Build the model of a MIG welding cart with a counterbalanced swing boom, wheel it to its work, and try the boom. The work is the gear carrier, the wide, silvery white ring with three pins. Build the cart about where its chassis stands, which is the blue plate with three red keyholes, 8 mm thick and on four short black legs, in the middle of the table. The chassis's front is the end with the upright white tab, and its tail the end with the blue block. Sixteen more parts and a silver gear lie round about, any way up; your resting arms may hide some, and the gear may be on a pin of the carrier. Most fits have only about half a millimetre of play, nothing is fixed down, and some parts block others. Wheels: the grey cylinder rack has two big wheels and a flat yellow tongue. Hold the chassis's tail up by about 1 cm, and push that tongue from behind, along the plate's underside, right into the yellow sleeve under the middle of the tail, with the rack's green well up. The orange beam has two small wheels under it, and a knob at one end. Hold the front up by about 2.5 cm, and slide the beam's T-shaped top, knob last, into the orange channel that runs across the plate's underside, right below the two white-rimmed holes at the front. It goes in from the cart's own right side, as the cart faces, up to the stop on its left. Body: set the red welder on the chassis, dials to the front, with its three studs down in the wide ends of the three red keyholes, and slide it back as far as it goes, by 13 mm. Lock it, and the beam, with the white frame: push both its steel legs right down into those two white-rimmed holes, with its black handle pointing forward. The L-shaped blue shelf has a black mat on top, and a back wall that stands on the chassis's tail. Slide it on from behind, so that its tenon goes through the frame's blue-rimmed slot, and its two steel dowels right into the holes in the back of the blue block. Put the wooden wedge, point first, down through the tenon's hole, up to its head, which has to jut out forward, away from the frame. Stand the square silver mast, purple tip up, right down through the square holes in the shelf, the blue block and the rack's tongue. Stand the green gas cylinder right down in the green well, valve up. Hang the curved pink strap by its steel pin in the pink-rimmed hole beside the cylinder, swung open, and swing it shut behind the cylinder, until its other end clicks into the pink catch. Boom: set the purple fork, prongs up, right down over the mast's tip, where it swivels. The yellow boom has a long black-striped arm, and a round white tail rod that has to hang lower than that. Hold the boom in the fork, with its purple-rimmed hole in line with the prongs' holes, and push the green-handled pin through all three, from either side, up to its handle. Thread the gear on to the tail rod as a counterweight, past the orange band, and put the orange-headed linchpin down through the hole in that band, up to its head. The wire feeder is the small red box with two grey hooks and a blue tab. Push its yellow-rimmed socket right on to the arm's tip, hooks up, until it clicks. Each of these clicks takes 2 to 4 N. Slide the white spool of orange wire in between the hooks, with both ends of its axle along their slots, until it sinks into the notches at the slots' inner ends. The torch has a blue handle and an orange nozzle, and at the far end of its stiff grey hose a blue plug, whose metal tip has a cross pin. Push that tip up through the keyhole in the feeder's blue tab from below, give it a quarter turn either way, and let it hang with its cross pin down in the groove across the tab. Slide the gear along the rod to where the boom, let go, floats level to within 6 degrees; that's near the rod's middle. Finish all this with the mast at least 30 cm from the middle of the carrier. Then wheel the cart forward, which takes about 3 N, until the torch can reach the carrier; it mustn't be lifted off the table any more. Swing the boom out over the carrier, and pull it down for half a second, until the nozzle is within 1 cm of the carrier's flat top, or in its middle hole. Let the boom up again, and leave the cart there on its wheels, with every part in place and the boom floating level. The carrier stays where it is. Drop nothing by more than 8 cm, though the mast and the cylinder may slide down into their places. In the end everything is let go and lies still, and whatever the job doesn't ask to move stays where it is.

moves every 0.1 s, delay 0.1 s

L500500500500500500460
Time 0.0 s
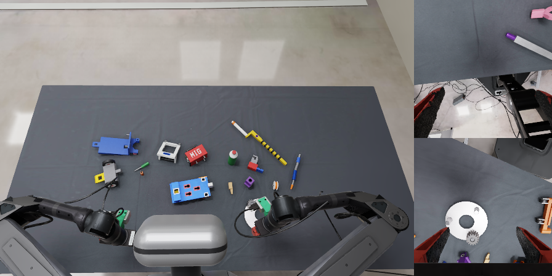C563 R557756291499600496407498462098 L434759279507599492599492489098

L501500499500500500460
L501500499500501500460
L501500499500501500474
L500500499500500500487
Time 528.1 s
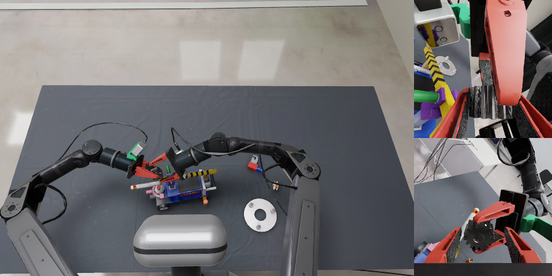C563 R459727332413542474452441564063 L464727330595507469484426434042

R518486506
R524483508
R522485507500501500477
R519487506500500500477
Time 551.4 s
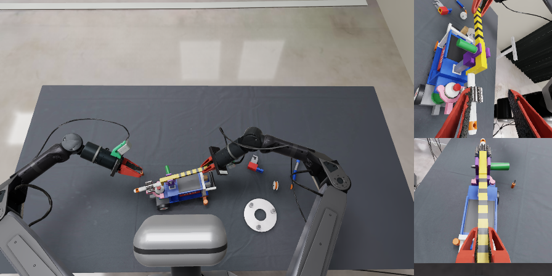C563 R499747343433571481472500596014 L446736334588540475509433426038

L498527518508496491500
L497530518509495491500
L496533518509495492500
L495537518510494493500
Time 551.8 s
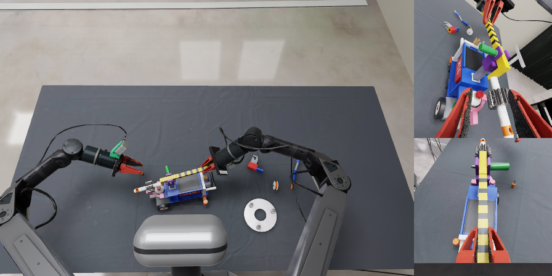C563 R499747343433571481472500596014 L444745341594531484504444417038

L494539517511493493500
L492541515511493494500
L490543514511492496500
L489544512511492498500
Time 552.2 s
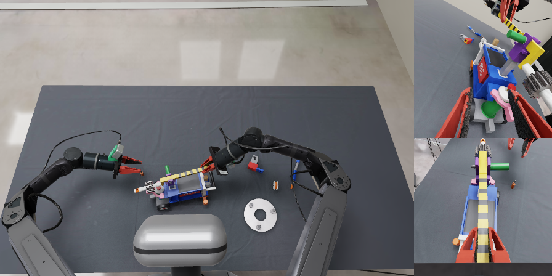C563 R499747343433571481472500596014 L440758348597523498507460409038

L488545510511492499500
L487545508511492501500
L487544505510492502500
L487542503510492502500
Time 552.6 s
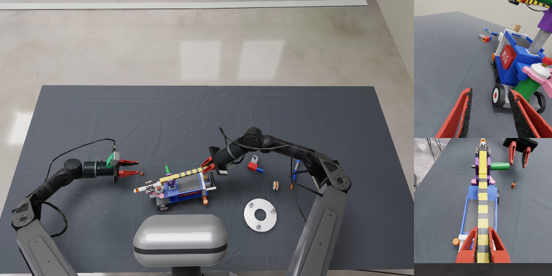C563 R499747343433571481472500596014 L434773353597522512517477404038

L487541502509493503500
L488538500508494504500
L489534499507495504500
L491529498506495504500
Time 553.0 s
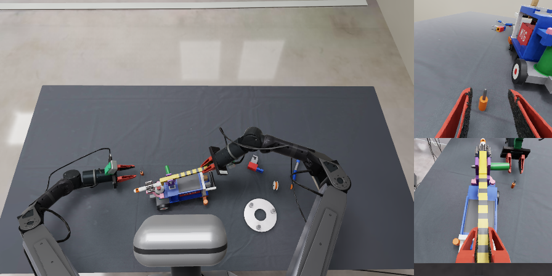C563 R499747343433571481472500596014 L428787354594523524526492404038

L493524498504496503500
L495518498503498502500
L497512499
L501506500
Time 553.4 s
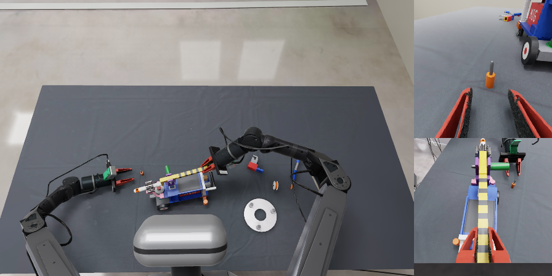C563 R499747343433571481472500596014 L424794354592525530531499405038

L504503500
L503502500
L503502500
L502502500
L502501500
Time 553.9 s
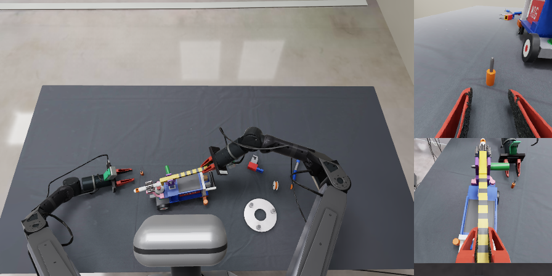C563 R499747343433571481472500596014 L424795354592525530531500405038

hold
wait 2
L506502501500499501500
L512504502
L515503501
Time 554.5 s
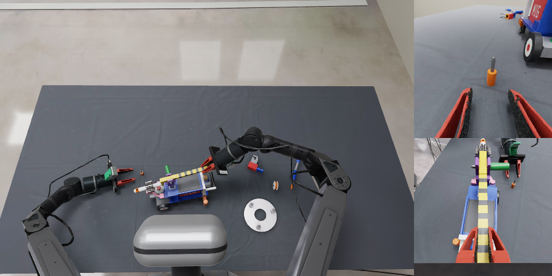C563 R499747343433571481472500596014 L426796354592526531532500405038

L512503501
L513503503
L514504504
L516504505
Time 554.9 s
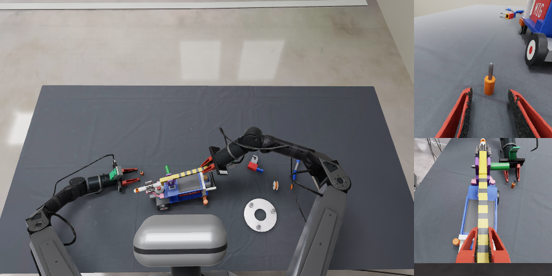C563 R499747343433571481472500596014 L431797355592526531532500405038

L513503504
L509502503
L506502503
L502502502
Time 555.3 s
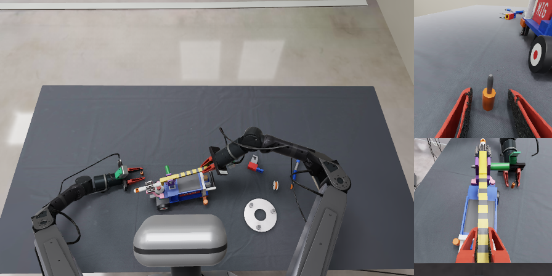C563 R499747343433571481472500596014 L435798356592525530531500405038

hold
L499501500500500501461
L499500500500500501461
L499500501500500500475
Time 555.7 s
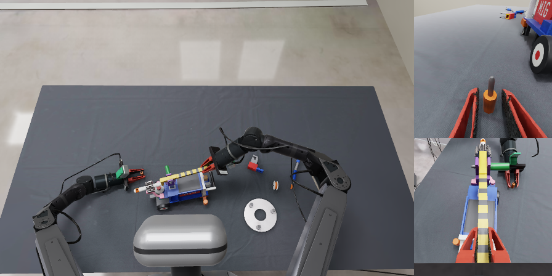C563 R499747343433571481472500596014 L436798356592526531532500405018

L499500501501500500489
L499500500500500500488
L499500500500500500488
L500495500
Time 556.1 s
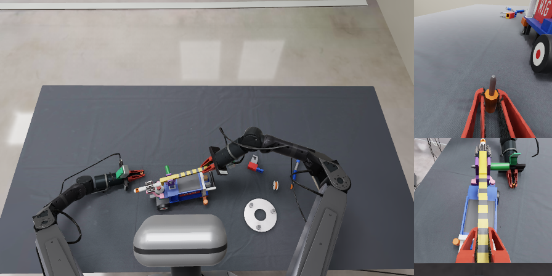C563 R499747343433571481472500596014 L436798356592526531531501405012

L500491500
L500481500
L496473501
L493465502
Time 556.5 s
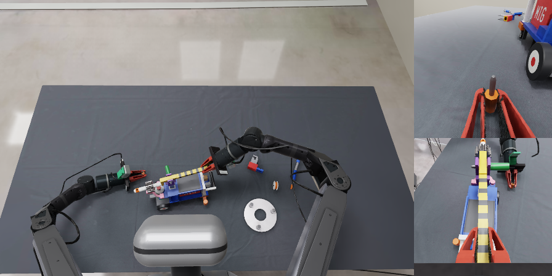C563 R499747343433571481472500596014 L438795355592525530531499405012

L492463503
L493476502
L494489503
L496498501
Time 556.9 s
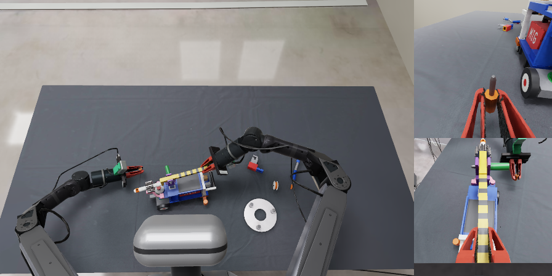C563 R499747343433571481472500596014 L437784356592525530531500405012

hold
hold
L499495499496499498490
L500491497492498496490
L500486495488497494490
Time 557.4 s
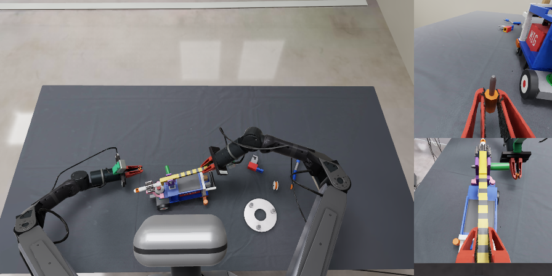C563 R499747343433571481472500596014 L437783356592525530532496405012

L500483494486497492490
L499482494485497492490
L499482493484497492490
L499482493484497492490
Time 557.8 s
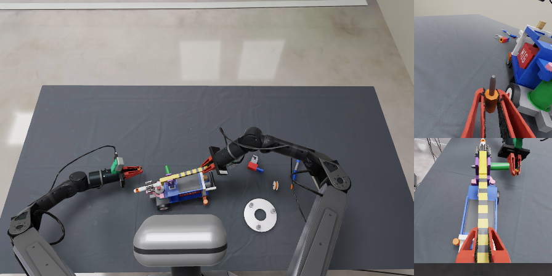C563 R499747343433571481472500596014 L437778353593521529534472410012

L499483494484497491490
L499484494484498491490
L500485493484498492490
L500484493484498492490
